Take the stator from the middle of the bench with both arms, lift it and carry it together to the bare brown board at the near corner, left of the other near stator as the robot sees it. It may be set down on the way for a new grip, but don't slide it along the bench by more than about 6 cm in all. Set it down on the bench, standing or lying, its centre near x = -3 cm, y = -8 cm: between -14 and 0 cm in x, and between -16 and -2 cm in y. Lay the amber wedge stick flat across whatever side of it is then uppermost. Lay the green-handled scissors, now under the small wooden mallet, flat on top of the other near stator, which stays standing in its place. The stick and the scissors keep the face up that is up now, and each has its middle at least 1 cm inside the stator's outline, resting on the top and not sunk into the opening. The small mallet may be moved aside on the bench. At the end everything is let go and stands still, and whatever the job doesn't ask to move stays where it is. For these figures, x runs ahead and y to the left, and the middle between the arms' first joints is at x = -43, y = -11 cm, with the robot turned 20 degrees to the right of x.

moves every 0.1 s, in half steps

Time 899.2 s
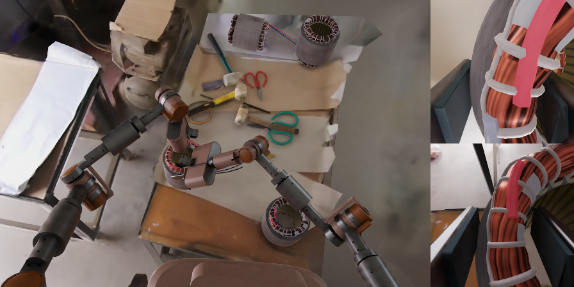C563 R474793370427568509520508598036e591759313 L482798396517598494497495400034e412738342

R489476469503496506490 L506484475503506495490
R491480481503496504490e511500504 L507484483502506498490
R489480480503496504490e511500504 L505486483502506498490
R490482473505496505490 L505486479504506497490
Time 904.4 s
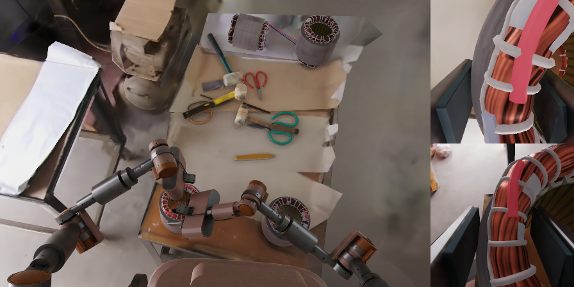C563 R472800333426567509521509597036e599775294 L480805359518598496495496400033e404764321

R498504500 L502500498e507506495
R498504498504496501490 L500502498
R498504498504496499490
R498504498504496499490
R498504498504496501490
R498504498504494501490
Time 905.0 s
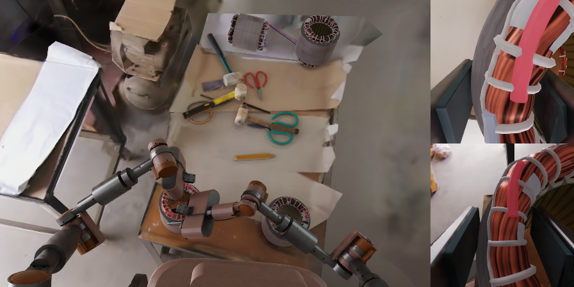C563 R472800333426567509521509597036e598776294 L480805359519598495495496400033e405765320

R498502498506494501490
R498502498504496499490
R498502498504496499490
R498504498504496499490
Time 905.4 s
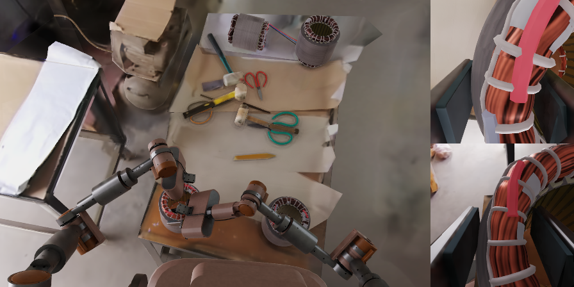C563 R472800333426566509521509597036e599776294 L480805359519598495495496400033e404765320

R498504498504496499490
R498502498504496501490
R500504498504496499490
R500502498506496499490
R498502498504496501490
R498502498504494499490
R498502498504494499490
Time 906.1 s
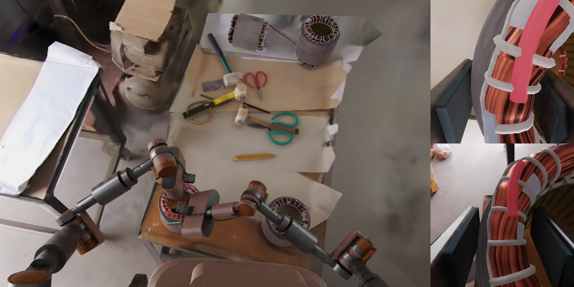C563 R472800333426566509521510597036e599776294 L480805359519598495495496400033e404765320

R498502498504496499490
R500504498506496501522 L500502498500502500523
R500504498504496501522 L500502498500502500523
R499504496500498500515 L500500500500500500517
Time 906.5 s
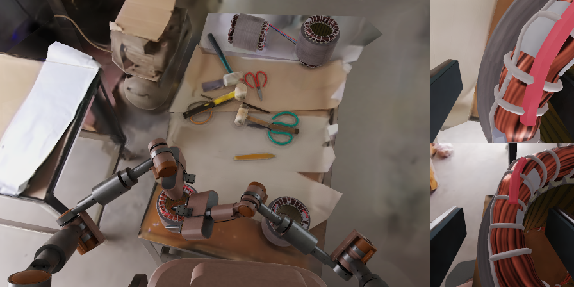C563 R471801333425566509518507598057e599776293 L481805360519598495493496400056e404765320

hold
hold
hold
R500488500 L500488500
R500476500 L500476500
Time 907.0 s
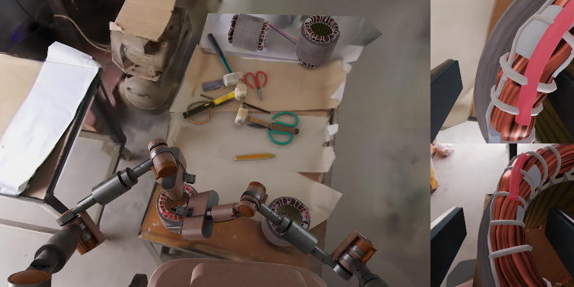C563 R472801332426566508518507598057e599776294 L481804359519598495493496400056e405765321

R500470500 L500472498
R500468500 L502470500
R498468500 L502470502
R498474500 L500474502
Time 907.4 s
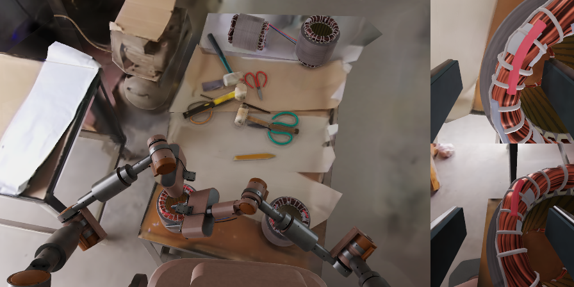C563 R472795332426566508518508598057e598774296 L481799359519598495493496400056e406763323

R500476500 L500474500
R500472500 L500472500
R500470500 L500470502
R498468500 L500470502
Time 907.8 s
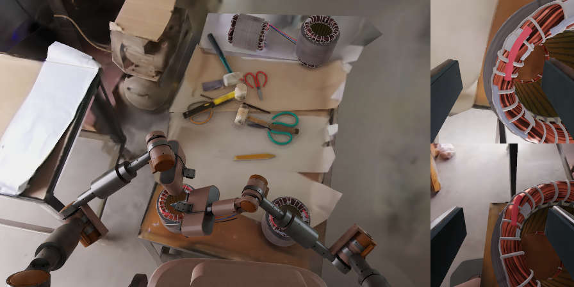C563 R472789332426566508518508598057e597773298 L481793359519598495493496400056e407761325

R500468500 L502470502
R500474500e504484522 L502474500
R500488500e505488517 L500486500
hold
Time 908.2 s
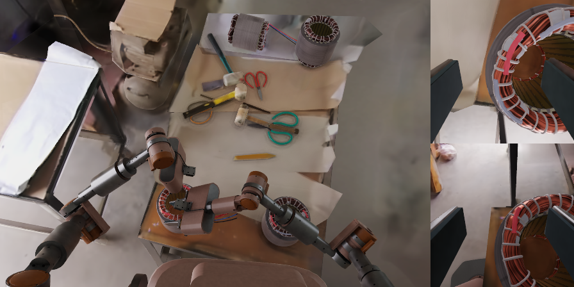C563 R472785332426566508517507598057e597771301 L481789359519598495493496400056e406759326

hold
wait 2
L456500513e467496497
L354490536498500500500e392486485
L277472549e340470474
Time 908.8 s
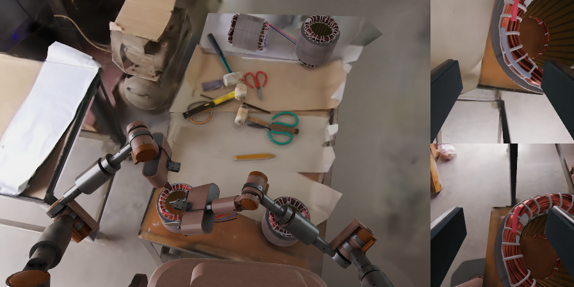C563 R472785332426566508517507598057e597771301 L463787363520598494491496400056e397758325

L304466541e362466472
L406480518e433482485
L478494504
hold
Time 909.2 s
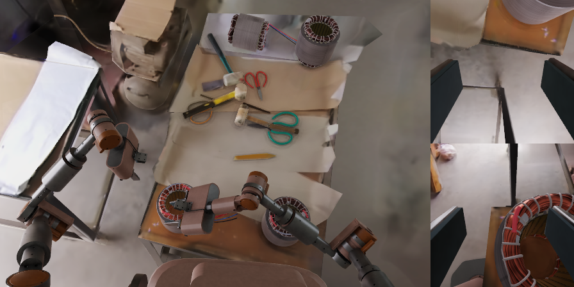C563 R472785332426566508517507598057e597771301 L444784367519598494493495400056e382754322

hold
hold
R520494521500500498490
R541490542501500494490
R552488554501500494495
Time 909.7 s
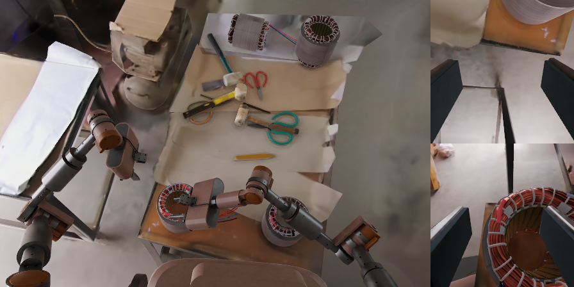C563 R477784337427568508517506598049e600769304 L444784367519598494494495400056e382754322

R554490554501500494500
R554492554501502494500
R554494554501502492500e534474533
R554500554499500492500e533476529
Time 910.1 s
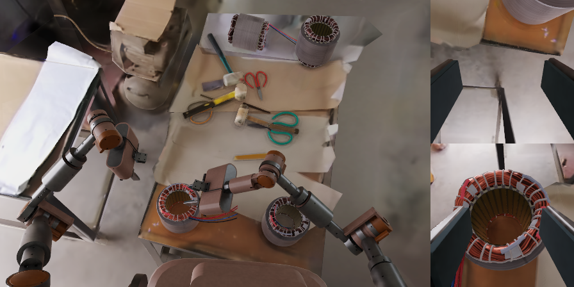C563 R487782347430571509518505598048e606765309 L444784367519598494494495400056e382754322

R554508554501500494500
R553512552499500494500
R553518552499500494500
R551522552501502494500
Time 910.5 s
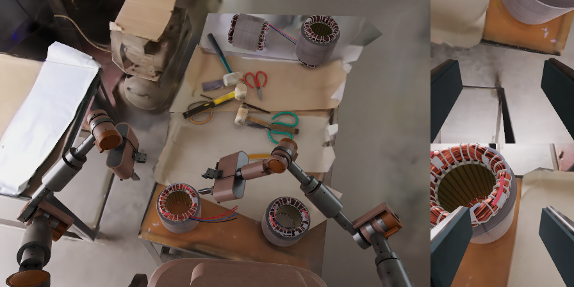C563 R498786358434574509517504598048e612762312 L444784367519598494494496400056e382754322

R551528550501502492500
R548530547499500492500
R548534547499500494500e504502497
R548534547499500494500e501506494
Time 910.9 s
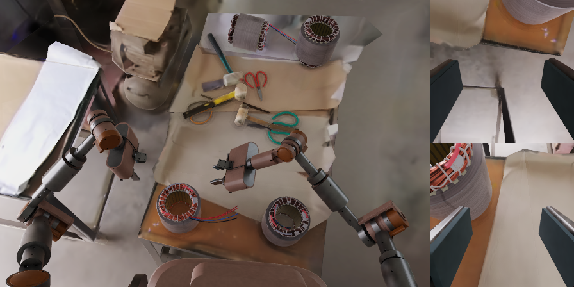C563 R507791368437577509516502599048e615761313 L444784367519598494494495400056e382754322

R546536545499502494500
R546538545499502494500
R546538545499500492500
R546538545499500492500
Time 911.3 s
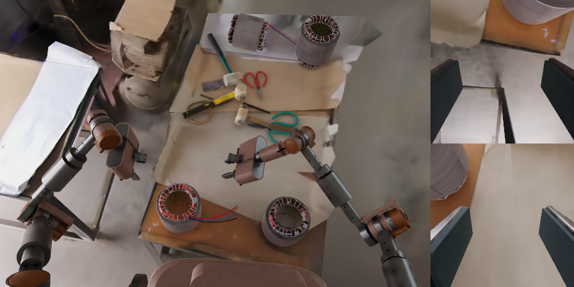C563 R517799376441581508516502599048e616760314 L444784367519598494494496400056e382754322

R544540543499502494500e496500501
R546540543499502494500e494502499
R546538543499502494500
R544538543499500494500
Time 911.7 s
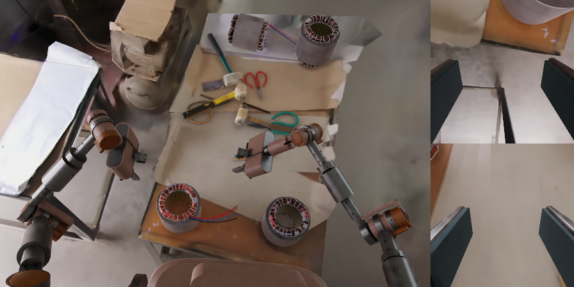C563 R526808385445583508517501599048e616759315 L444784367519598494494495400056e382754322

R546538545501500494500
R546536547501502492500
R546534545499500492500
R541530542e480488511
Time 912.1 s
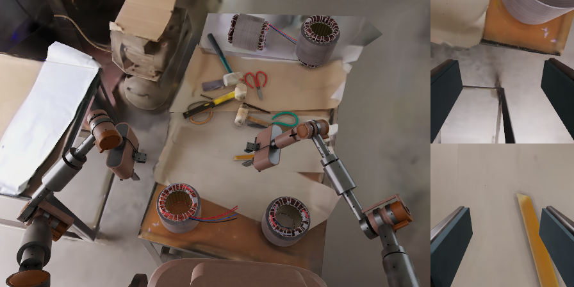C563 R536815395449586508516500599048e615756318 L444784367519598494494495400056e382754322

R527518528499502496500e482496503
R520514521
R522516521500500498500
R522516521
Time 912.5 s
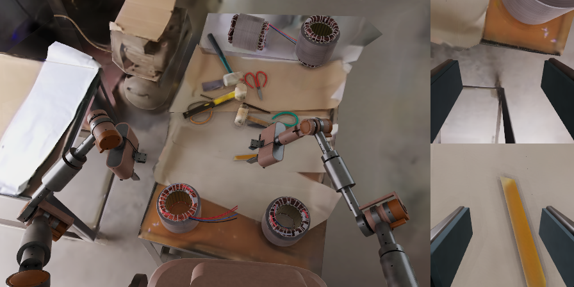C563 R540819399451587508516500599048e612754319 L444784367519598494494495400056e382754322

R517510517500500498500
R514508514
R510508511500500498500
R510508511
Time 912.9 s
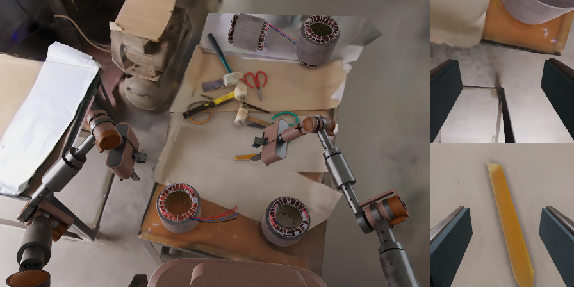C563 R543820402452587508516499599048e611752321 L444784367519598494494495400056e382754322

R508506509
R510506509500502498500
R508506509e486498500
R505504505e486500498
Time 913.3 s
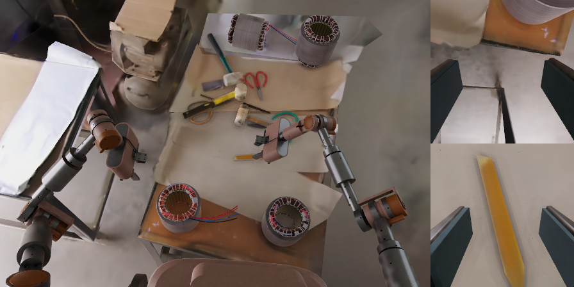C563 R545821405453588509517499599048e610751321 L444784367519598494494495400056e382754322

hold
hold
hold
hold
R496518499500498498500
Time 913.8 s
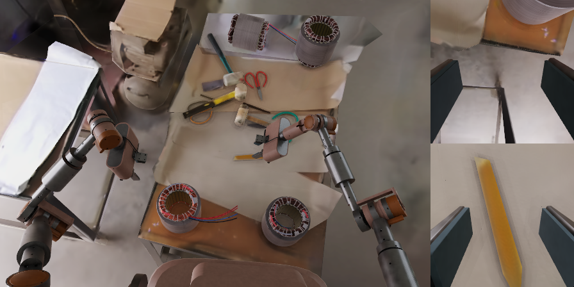C563 R545821405453588509517499599048e609751321 L444784367519598494494495400056e382754322

R491532497
R491534495500498500500
R493520497
R498516498
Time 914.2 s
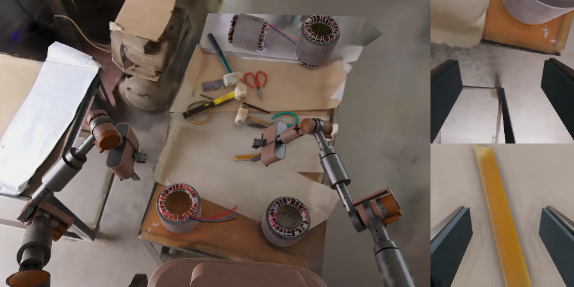C563 R544827404453588508515499599048e606752321 L444784367519598494494495400056e382754322

R498518500
R500518498
R500514498
R498514500
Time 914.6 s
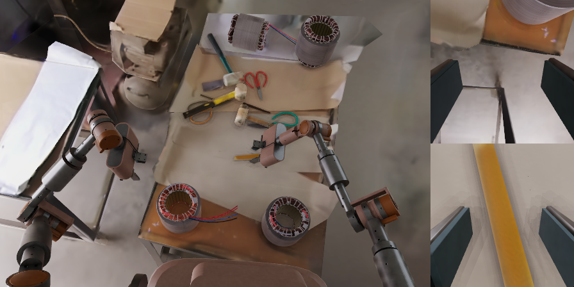C563 R544830404454588508515499599048e605752321 L444784367519598494494495400056e382754322

R498514500
R500514500
R500510500
R500504502
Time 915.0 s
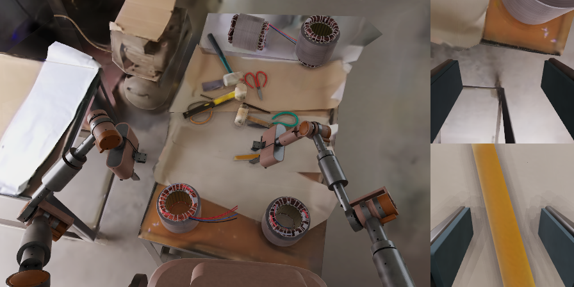C563 R543831404453588508515499599047e604751321 L444784367519598494494495400056e382754322

R500504498e490500500
hold
hold
hold
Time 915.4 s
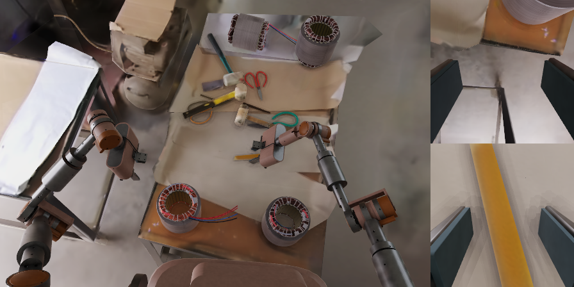C563 R543831404453588509516499599047e603752321 L444784367519598494494495400056e382754322

hold
R500500498500498500495
R500500498500498500495
R500502500500500500492
R500500500500500500492
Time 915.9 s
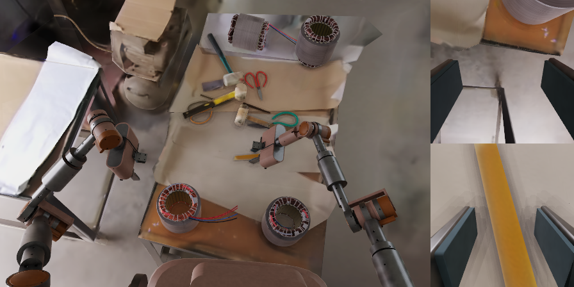C563 R543831404453588508515499599040e603752321 L444784367519598494494495400056e382754322

R500500502500500500492
R500500502500500500492
R500500502500500500492
R502500500500500498492
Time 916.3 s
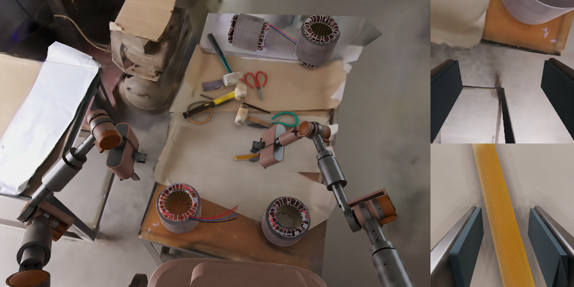C563 R543831404453588508515499599031e603752321 L444784367519598494494495400056e382754322

R502500500500500498492
R500500500502500500492
R500500500500500500492
R500500500500500500492
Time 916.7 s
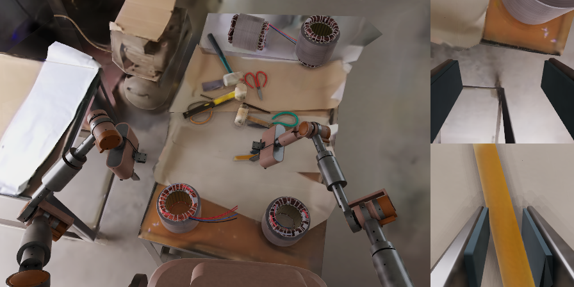C563 R543831403453588508515499599022e603752321 L444784367519598494494495400056e382754322

R500500502500500500492
R500500502500500500492
R500500502500500500495
R500500502500500500495
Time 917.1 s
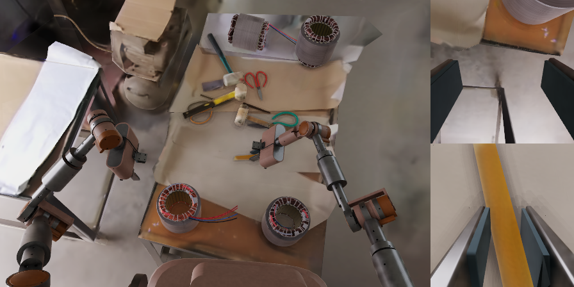C563 R543831404453588507515499599021e603752321 L444784367519598494494495400056e381754322

R504476501500500500506
R508450501
R510438498
R510436500
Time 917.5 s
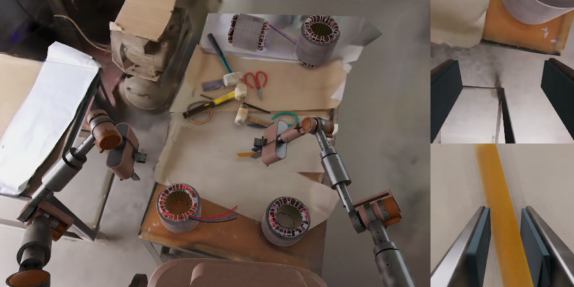C563 R544823403453588507514499599021e607752320 L444784367519598494494495400056e381754322

R506462501
R502486502
hold
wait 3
R468474481
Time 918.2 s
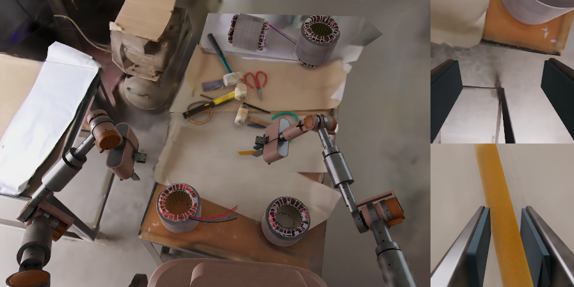C563 R544819402453588508515499599021e608753320 L444784367519598494494495400056e381754322

R437448462
R418436459
R411438464
R422450470
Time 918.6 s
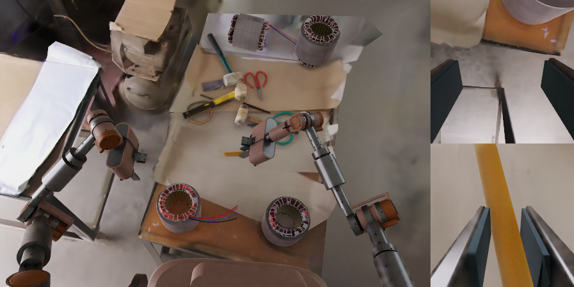C563 R529808395453588508515500599021e605754319 L444784367519598494494495400056e381754322

R433458473
R439462474
R461478484
R463478482e473502494
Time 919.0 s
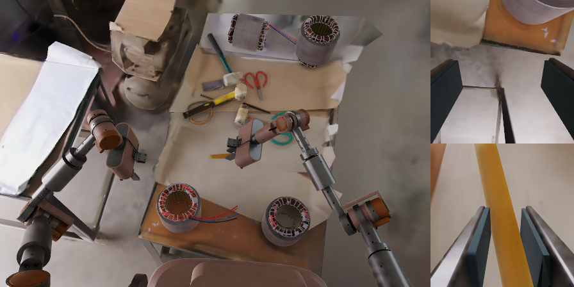C563 R519802390453588508514499599021e599753319 L444784367519598494494495400056e381754322

R451470474
R438462470
R460478480
R464480478
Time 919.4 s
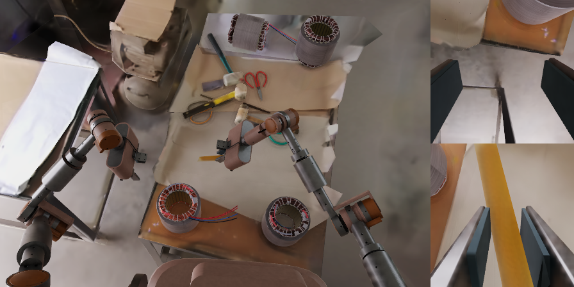C563 R510796386453588508515499599021e593753318 L444784367519598494494495400056e381754322

R454474469
R445468460
R464480476
R465484473
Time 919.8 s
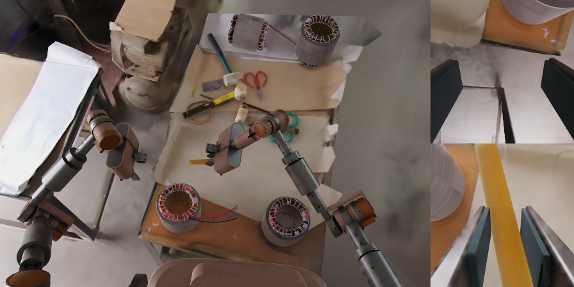C563 R501791380453588508515499599021e589752317 L444784367519598494494495400056e381754322

R455478461
R447474452
R466484469
R468488469
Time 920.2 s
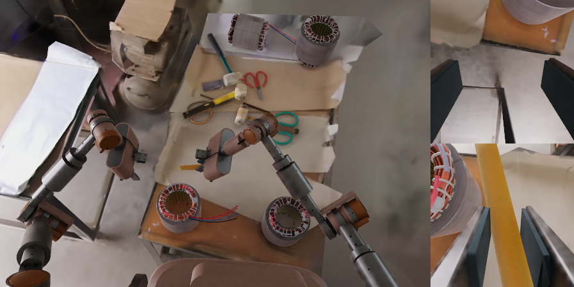C563 R494787373453588508515499599021e585753316 L444784367519598494494495400056e381754322

R458488456e487500496
R450484445e483498495
R470492466
R472496464
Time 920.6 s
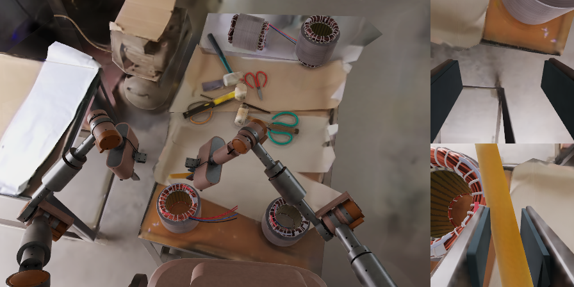C563 R486785364453588508515499599021e582753315 L444784367519598494494495400056e381754322

R463500449
R456500440
R471498460e496498501
R481506469
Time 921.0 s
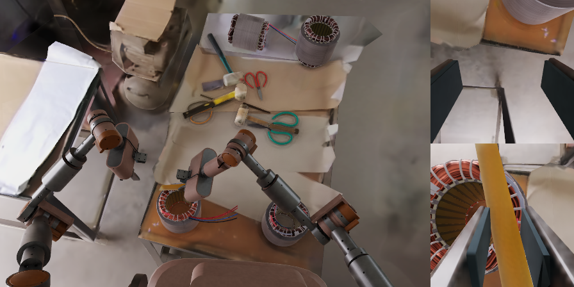C563 R480786355453588507515500599021e580754313 L444784367519598494494495400056e381754322

R478512467
R478512467
R483510472
R489508482
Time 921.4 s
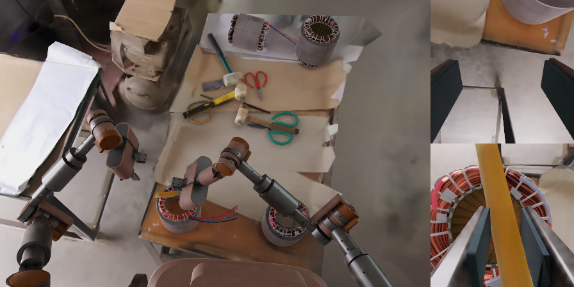C563 R477789349453588507515500599021e580755313 L444784367519598494494495400056e381754322

R494510487
R494512491
R494512491
R497512492
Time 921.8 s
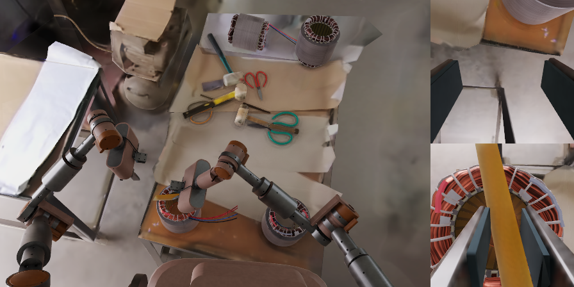C563 R476790348453588508514499599021e580755313 L444784367519598494494495400056e381754322

R497512492
R495510493
R495508493
R497504496
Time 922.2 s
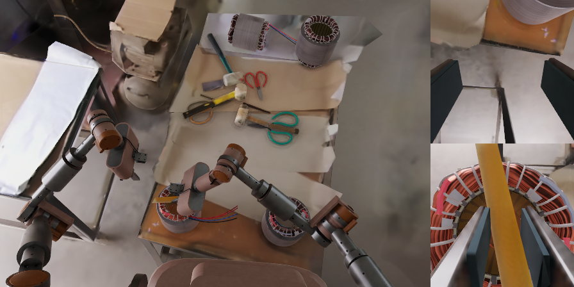C563 R475792347453588508514499599021e580756312 L444784367519598494494495400056e381754322

hold
hold
hold
R500500500502502500520
R500500500502502500520
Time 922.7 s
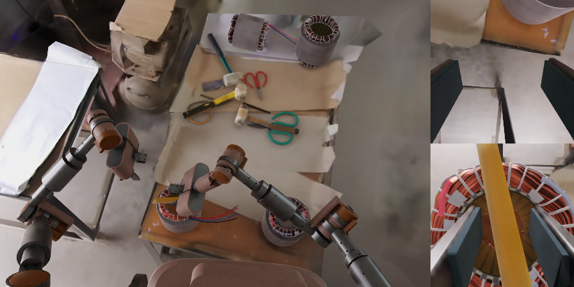C563 R475792346453588508515499599037e581756312 L444784367519598494494495400056e381754322

R500500500500500500507
hold
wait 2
R518480513
R534462525
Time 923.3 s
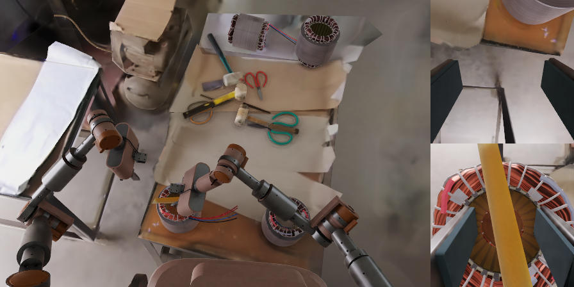C563 R476790347453588508515499599041e582756312 L444784367519598494494495400056e381754322

R549466539504500499500
R556476543
R560482545504502499500
R539488528
